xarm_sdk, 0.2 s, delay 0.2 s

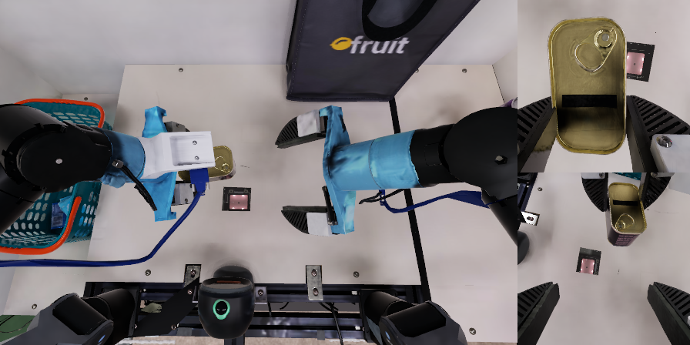R 240 -68 362, 13 60 -79, 97 9 22, 96. L 269 95 321, 22 -30 -93, -97 -13 -19, 55. Camera 141 -25 731, 28 1 -96, 1 -100 -1
right.set_servo_cartesian([240.5, -68.5, 362.3, 164.3, -34.6, 104.2])
right.set_gripper_position(849)
left.set_servo_cartesian([268.8, 94.9, 321.4, -168.5, -18.5, -86.4])
left.set_gripper_position(484)

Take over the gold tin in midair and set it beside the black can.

right.set_servo_cartesian([239.4, -55.4, 354.6, 171.2, -38.0, 96.6])
left.set_servo_cartesian([256.4, 63.6, 327.9, -166.7, -19.4, -92.2])
left.set_gripper_position(128)
